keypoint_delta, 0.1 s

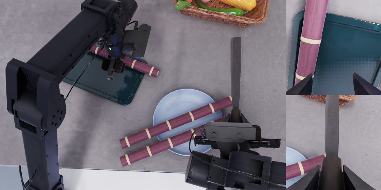R 165 676 199, 21 50 84, 97 -23 -11, 26. L -122 767 402, 0 100 1, -20 1 -98, 44. Camera 852, -7 93 36, 100 7 0

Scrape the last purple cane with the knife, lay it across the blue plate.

R505499499531485503481494508 L478502526491499493506502498
